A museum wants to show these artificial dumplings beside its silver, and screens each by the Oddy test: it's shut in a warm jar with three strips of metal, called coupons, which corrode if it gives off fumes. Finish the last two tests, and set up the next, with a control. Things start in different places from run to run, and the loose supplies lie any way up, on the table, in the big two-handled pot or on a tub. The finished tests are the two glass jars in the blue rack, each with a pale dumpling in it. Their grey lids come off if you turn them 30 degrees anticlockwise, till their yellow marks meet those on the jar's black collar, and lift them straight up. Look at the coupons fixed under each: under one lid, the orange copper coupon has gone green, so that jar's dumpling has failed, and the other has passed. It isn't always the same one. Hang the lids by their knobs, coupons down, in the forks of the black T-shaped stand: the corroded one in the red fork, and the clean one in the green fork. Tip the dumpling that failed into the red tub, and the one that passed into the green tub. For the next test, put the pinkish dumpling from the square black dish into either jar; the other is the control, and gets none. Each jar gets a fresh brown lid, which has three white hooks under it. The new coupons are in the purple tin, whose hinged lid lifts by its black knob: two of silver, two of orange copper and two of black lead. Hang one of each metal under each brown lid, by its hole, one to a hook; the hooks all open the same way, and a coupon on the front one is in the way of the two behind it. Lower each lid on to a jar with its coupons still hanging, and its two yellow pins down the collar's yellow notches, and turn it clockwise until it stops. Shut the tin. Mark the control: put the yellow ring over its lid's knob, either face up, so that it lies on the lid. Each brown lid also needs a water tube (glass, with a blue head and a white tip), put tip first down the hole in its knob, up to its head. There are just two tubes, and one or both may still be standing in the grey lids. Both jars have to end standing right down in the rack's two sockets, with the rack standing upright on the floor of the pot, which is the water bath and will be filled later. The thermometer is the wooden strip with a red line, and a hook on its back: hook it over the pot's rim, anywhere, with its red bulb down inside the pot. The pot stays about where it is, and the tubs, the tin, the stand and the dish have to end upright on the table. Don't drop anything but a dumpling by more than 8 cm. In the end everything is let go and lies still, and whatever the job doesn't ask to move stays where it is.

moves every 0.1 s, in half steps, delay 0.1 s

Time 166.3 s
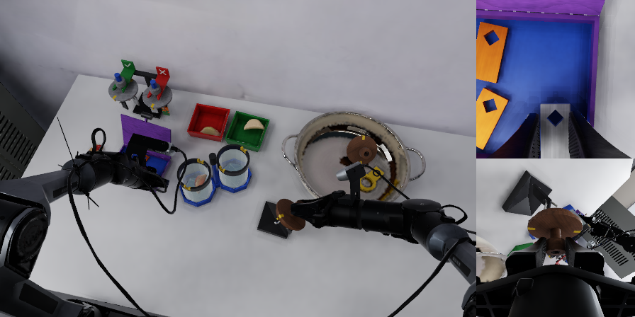C561 R524673316424558529436443448026 L442693346508593536596503471017

L509368521548504496500
L511354520560508495500
L538362504566518492500
L566372494565528490500
L610398470562546484500
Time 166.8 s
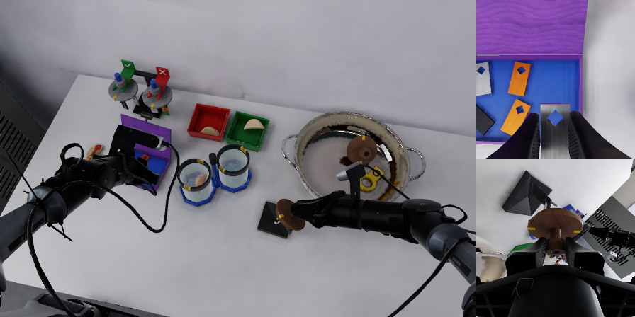C561 R524673316424558529436443448026 L443672345512580559594510468017

L639414453559560481500
L666434437550572475500
L670442436543574470500
L629450454529558473500
L639458441516562470500
